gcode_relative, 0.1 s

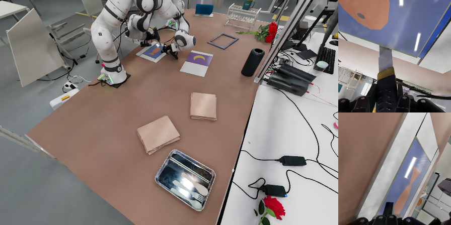R 119 -36 23, -88 -4 -48, -41 -46 79, 0. L -1 73 76, 23 86 -46, -93 6 -36, 33. Camera 819 -1102 767, -30 51 -80, 87 50 -1

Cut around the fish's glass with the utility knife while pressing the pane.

T2 G91 G1 X-6.6 Y0.7 Z0.6 A0.0 B0.2 C0.0 S0.0
